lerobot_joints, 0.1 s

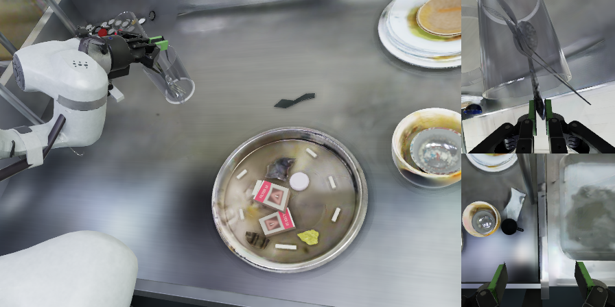R joints -3 -62 -7 -161 -3 125 -7, 346 -353 384, 44 1 -90, 3 -100 0, 88. L joints -92 -62 111 -122 1 179 -88, 684 499 174, 77 -36 -53, 55 79 26, 14. Camera 4 1 721, 51 35 -78, 20 -94 -28
{"right_j1.pos": -2.7, "right_j2.pos": -62.0, "right_j3.pos": -7.1, "right_j4.pos": -161.1, "right_j5.pos": -3.2, "right_j6.pos": 124.7, "right_j7.pos": -7.0, "right_grip.pos": 100, "left_j1.pos": -91.9, "left_j2.pos": -61.6, "left_j3.pos": 110.7, "left_j4.pos": -122.2, "left_j5.pos": 1.1, "left_j6.pos": 179.0, "left_j7.pos": -88.2, "left_grip.pos": 16}

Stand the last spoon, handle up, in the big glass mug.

{"right_j1.pos": -2.7, "right_j2.pos": -62.0, "right_j3.pos": -7.1, "right_j4.pos": -161.1, "right_j5.pos": -3.2, "right_j6.pos": 124.7, "right_j7.pos": -7.0, "right_grip.pos": 100, "left_j1.pos": -91.8, "left_j2.pos": -61.0, "left_j3.pos": 110.6, "left_j4.pos": -122.4, "left_j5.pos": 1.0, "left_j6.pos": 178.8, "left_j7.pos": -88.4, "left_grip.pos": 0}
